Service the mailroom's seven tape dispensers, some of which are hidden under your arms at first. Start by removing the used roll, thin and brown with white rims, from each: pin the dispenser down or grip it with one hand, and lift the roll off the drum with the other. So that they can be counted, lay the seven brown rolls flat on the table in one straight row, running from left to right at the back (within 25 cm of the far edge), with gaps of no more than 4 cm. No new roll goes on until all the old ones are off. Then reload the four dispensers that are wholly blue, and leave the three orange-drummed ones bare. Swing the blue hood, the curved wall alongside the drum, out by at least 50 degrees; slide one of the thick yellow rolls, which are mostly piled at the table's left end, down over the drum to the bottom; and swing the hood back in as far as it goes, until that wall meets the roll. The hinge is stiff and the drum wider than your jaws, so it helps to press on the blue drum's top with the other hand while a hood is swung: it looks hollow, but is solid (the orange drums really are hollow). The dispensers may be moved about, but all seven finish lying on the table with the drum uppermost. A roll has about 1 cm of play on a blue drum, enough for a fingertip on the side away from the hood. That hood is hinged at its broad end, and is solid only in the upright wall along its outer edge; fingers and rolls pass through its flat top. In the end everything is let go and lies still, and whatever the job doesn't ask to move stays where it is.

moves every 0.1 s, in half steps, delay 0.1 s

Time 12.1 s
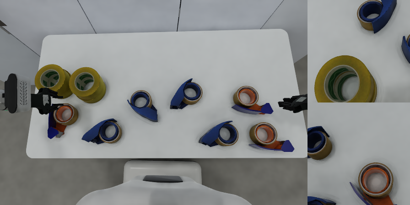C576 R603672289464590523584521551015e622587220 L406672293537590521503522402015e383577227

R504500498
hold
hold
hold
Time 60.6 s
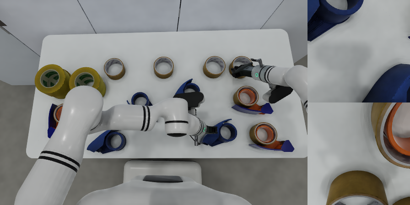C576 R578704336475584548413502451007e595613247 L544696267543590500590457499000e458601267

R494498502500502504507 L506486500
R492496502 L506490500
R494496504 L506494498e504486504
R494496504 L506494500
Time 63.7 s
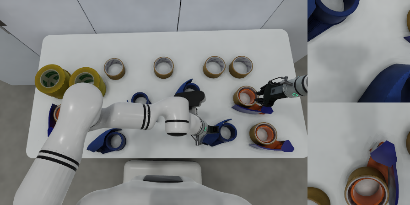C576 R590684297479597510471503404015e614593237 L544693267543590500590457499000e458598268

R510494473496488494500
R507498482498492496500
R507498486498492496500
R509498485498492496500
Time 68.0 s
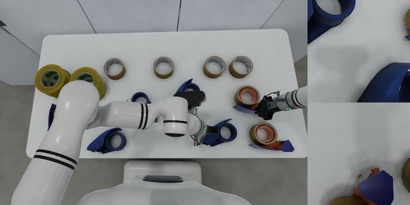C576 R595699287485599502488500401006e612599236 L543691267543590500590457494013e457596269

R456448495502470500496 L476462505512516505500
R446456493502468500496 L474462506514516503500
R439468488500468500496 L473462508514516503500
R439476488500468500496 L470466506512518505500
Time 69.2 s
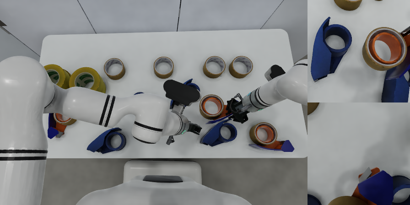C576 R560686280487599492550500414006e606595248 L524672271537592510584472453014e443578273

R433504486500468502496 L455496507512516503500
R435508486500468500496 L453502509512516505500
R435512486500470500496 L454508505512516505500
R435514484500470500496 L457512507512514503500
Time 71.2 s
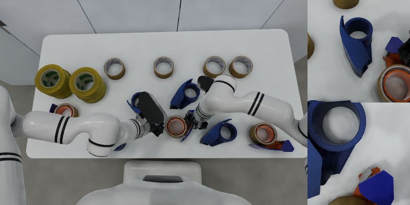C576 R530704274493599486590500456016e581608260 L497685276536590524557499418014e417592265

L496508502
L498504498
hold
hold
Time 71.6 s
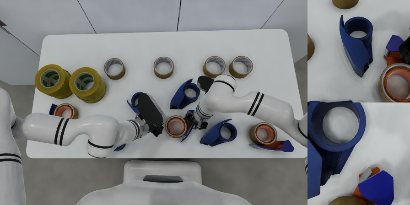C576 R530704274493599486589500455016e581608260 L496686276536590525556500417014e416594264

hold
R500476500 L512510505
R500450500 L523518511
R503446516516498501484 L537524520
R506456530534500500484 L547528525e538538502
R510474541540498500493 L549536525e538546496
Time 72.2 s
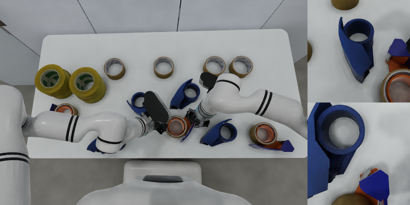C576 R531696277494600495589503454004e584604260 L501690279536590525556501417014e421597265

R508486541536496502500 L543540519
R507494524520498501500 L525526510
R503512514514498501500 L512526503
R503526520518500501500 L506534502
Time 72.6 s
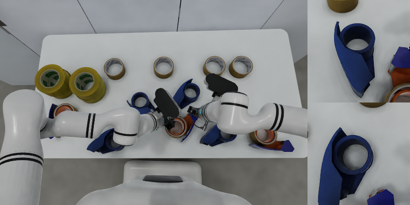C576 R532693285493598517589514456000e589604258 L508697283536590525557500418014e427604264

R500522506510500501500 L502528500e501532484
R496520498 L502518498e497528484
R498520502 L502516500
R502522500 L500516500
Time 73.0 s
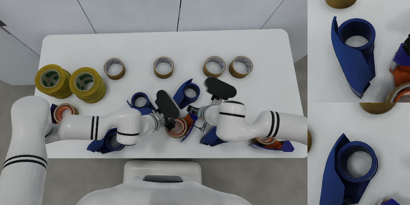C576 R532698287493597523589517457000e589607256 L508702283536590525556500417014e427609262

R502518500 L500514500
R500510500 L500508498
R504510496 L500504500500502500486
R504512494 L502502500500502500486e497514490
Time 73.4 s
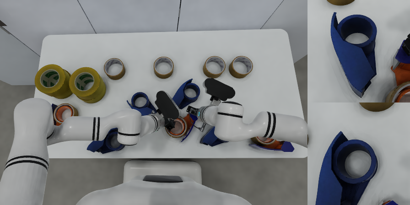C576 R532700287493597523589517457000e589608255 L508704283536590525556500417011e428610261

R507514490 L500502500500500500493e497516488
R504510492 L500502500498498500494
R504508494 L500502500498500500494
R504506492
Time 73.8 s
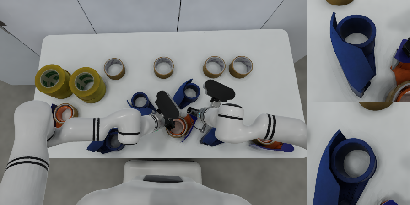C576 R532702287492597524589517458000e589609254 L508704283536590524556500417007e427611260

R504506492
R504506492
R504506492
R504506492
R504506494
R504506494
R504506492
R504506492
R504506492
R504506492
R504506492
R504506494 L500484500
R504506494 L500466498
R504506492 L502440504502498500494
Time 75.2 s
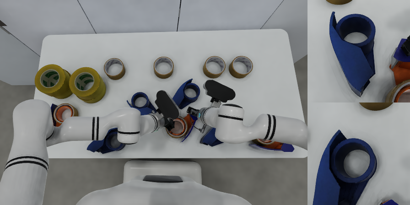C576 R532702287492597524589517458000e589609254 L508702282536590524556499417007e427610261

R504506492 L500428506
R504506492 L502440508502498498494
R504482494 L487446523502484498494e488492499
R504458494 L474444534500472500494e488496497
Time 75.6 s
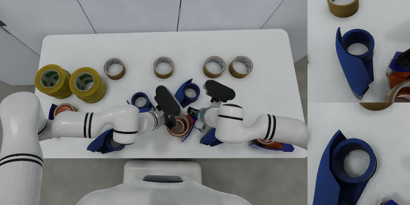C576 R533701286493597523589517457000e590608255 L508690283535590525559499419007e425605264

R500436500500484498500 L465456548500470500494
R500430500500468496500 L459470554502472500494
R508426500500464496516 L452480557502470502494
R514426499500464496516 L452484557500470502494
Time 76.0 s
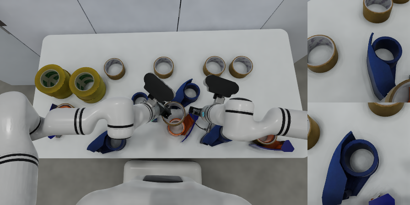C576 R533689285491597521595515471002e592600257 L501683292529590532575499434007e423603264

R529438492500464494512 L452490559500470500494
R541448484500464494500 L452492561502470500494
R553464477498466494500 L448498559500470500494
R560476476498466496500 L450500559500470500494
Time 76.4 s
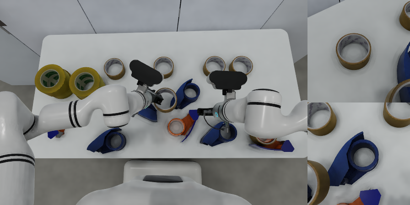C576 R539677282490598518599510499015e599589256 L492681304522590538587500451006e421602263

R564486472498466496500 L450502559500468500494e500514494
R564490472498468496500 L450504557500470502494e504516494
R564494470498468496500 L453510553500470500494
R564496472498468496500 L453512553500470500494
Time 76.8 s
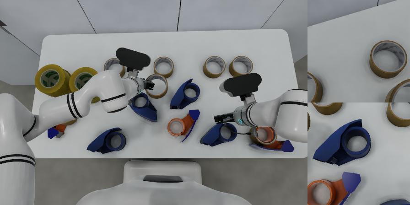C576 R552675277489598514596507526015e610581247 L482681316512590542596500471006e421603263

R564498470498468494500 L455514553498470500494
R566500472498468494500 L457516553498470500494
R564502470498468496500 L459520552500470500494
R566504472498470496500 L459524550500470500494
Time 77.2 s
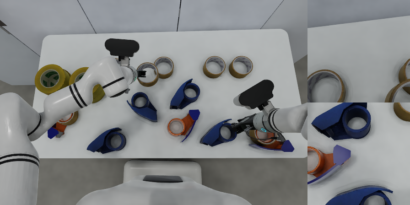C576 R565674271490599510586504551015e616574237 L472684327503590544600500493006e424604264

R568504472498470494500 L461532546498470500494
R566504474498470494500 L463536544498470498494
R566506472498468494500 L472548532498472498494
R566508472498468494500 L479556523498472500494
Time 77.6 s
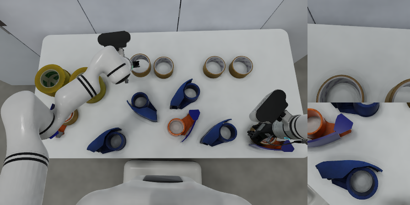C576 R578675265492599507570501572015e620569227 L464691338493590544599500515006e431605265

R566508472496470494500 L492558506498484500494
R566508474498470496500 L500552496
R566510474498470496500 L500544492
R568512470498470494500 L497538490
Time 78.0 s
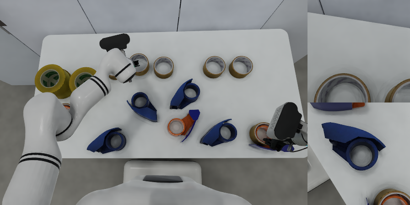C576 R591677259494600503548500587015e621565220 L462700340490589544597499525006e439609264

R566514472498468494500 L498524492498500500514
R562514474498470494500 L500514492498500500509
R539510484498484496500 L498508492498500502506
R531508484498488498500 L496508492
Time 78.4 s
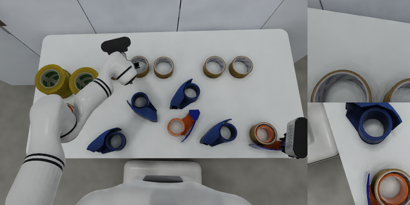C576 R603680254497600502527499596015e622563215 L462703340489589544597499525015e441610264

R531510484498484498500 L498506492
R533508484498486498500 L496506492
R525506489500488498500 L498506494
R516504493 L500502496
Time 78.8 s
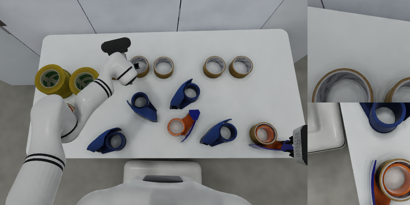C576 R609682251499600500515500599015e622563213 L462704340489590543597500525015e441610264

R514504495500494498500
R516504495500492498500
R516504493500494498500
R514504493500494498500
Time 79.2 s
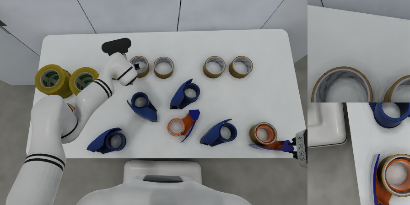C576 R611682251500600501510500599015e622563212 L462704339489590543597500525015e441611264

R516504493498492498500
R516504493498494498500
R508502494
R502500496
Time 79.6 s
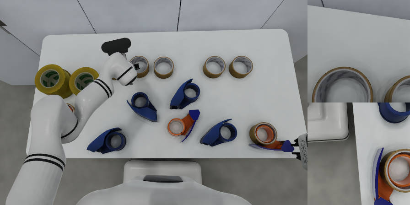C576 R614683250501600500505500600015e622564212 L462704339489590543597500525015e441611264

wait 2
R496514498
R490528497
R482542499
R478550501
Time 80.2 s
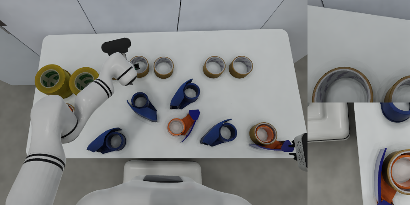C576 R613687249501600500506500600015e622567213 L462704339489590543597500525015e441610264

R478554501 L500496500
R484548501 L500492500
R490534501 L500492502
R496528502 L500492502
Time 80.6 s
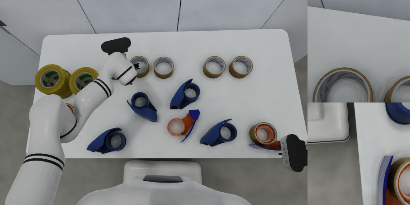C576 R610697249501600500506500600015e623576214 L462703339489590543597500525015e440610264

R498526502 L500492500
R498524500 L502490500
R498514500 L502494500
R500512500 L500496500
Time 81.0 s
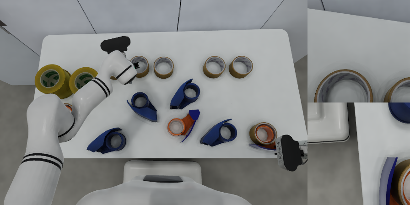C576 R609701249501600500506500600015e623581215 L462701339489590543597501525015e440610264

R502514502 L502494500
R500516500 L502492500
R500512500 L502492500
R500506500500500502485 L502490500
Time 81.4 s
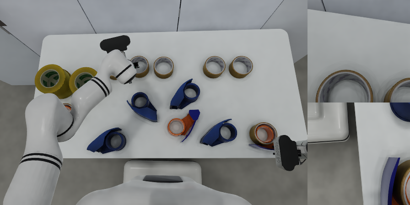C576 R609704249501600500506500600015e623583215 L462700339489590543597501525015e439609264

R502502500500500500485 L502488500
R502502500502500500494 L502492500
hold
hold
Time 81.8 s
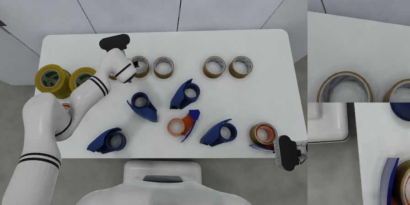C576 R609704249501600500505500600006e623583215 L462699339489590543597501525015e438609264

hold
hold
R498480500 L510490495500502496485
R498460500 L521480491500504494485
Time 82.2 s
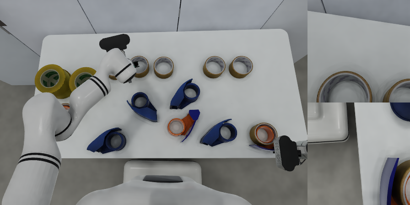C576 R609704249500600500505500600006e623582215 L463698339489590543597500525011e438608265

R494442508500514500496 L529474486500506494494
R487436513500528500496 L533468482500508494500
R474440526500528500496 L539466478502510492500
R466448534500528500496 L539466478502508492500
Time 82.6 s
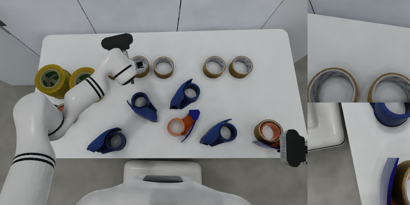C576 R607693251500600500520500598006e623575215 L469692336496590544598495520000e434607265

R459460542502528500496 L539468478502508492500
R457466543502528500496 L541466478502508492500
R451472543500528500496 L544470477500508492500
R449476545500528500496 L546470477500510492500
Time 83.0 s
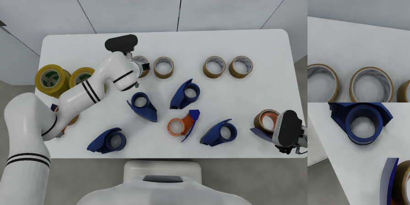C576 R600685259501600500542500591006e622573221 L478686331503589545598489514000e431606264

R447482547500528502496 L546472477502510492500
R449486547502528502496 L547472477502508492500
R453488549502530500496 L548476475502508492500
R453490549500528500496 L550478475503508490500
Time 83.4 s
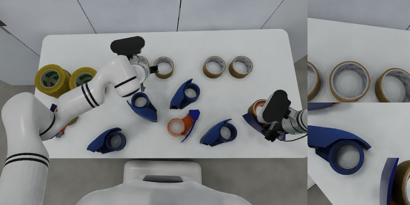C576 R589682268500600500562500578006e619576230 L487680327511588546598483508000e430606264

R451494551500528500496 L554482473501510490500
R449496547500530500496 L552484471500510492500
R451498547500530500496 L554486471502508492500e514518495
R453500549500528500496 L558488471502510492500e518520493
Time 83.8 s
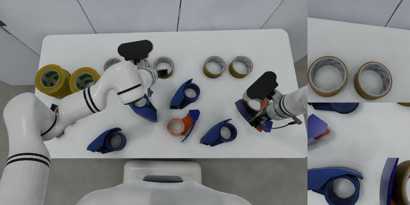C576 R579680278500600500579500562006e614581241 L497676322519587546597477502000e431607264

R453504547500528500496 L558494467501510490500
R453506547502530500496 L554496469500508492500
R453508547500530498496 L556500469500508492500
R453510547500530498496 L558502467502510492500
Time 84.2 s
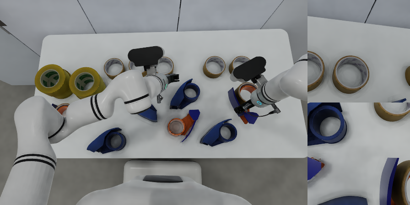C576 R569681287500600500591500542006e606585251 L508674316527585546596472497000e434610263

R453514547500530500496 L558504467503510490500
R455516543500530500496 L558508467501510490500
R457522543500530500496 L556512467500510492500
R457526543500530500496 L554514469500510492500
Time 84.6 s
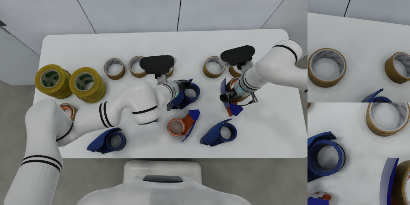C576 R560684297500600500598500521006e595589259 L519674311535582545593466490000e438613262

R459534542500532500496 L552520469500508492500
R460538540502532500496 L552522471500508492500
R470548530500530500496 L552524467500510492500
R477554523500530500496 L550524469500508492500
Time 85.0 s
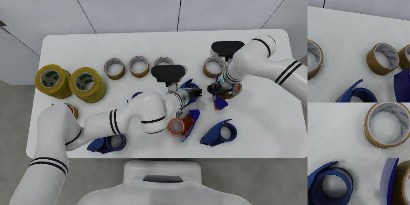C576 R551692305500600500600500497006e584595264 L530678305543579544590460484000e442617259

R489552513500522498496 L550528471500508492500
R496544506500510498496 L546528473500508492500
R500526502 L529522480500506496500e508496502
R502516502 L523518483500504496500e506490508
